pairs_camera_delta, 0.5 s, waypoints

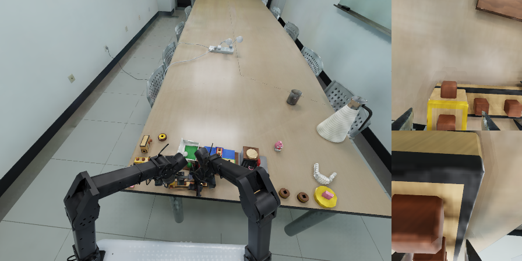R -33 265 845, -51 59 63, 3 74 -67, 42. L -117 243 816, -3 45 89, 100 -1 4, 57. Camera 820, 2 -67 -74

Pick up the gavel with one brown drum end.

R: position x=+0 y=+0 z=+0 rotation rx=+0.0 ry=+0.1 rz=+0.0 grip=+1 | L: position x=+0 y=+4 z=+2 rotation rx=-0.5 ry=+0.4 rz=+0.6 grip=+1
